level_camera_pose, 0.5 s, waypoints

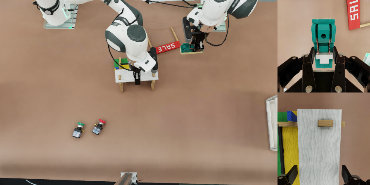R -14 902 419, 0 100 0, 7 0 -100, 89. L 297 860 568, 0 100 -1, -7 1 100, 45. Camera 1033, 0 94 34, 100 0 0
R497725355500600500507500400089 L574715392500600499493501600045

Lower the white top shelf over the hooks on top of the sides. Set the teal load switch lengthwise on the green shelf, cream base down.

R497726355500600502507502400089 L574715392500600500493500600005
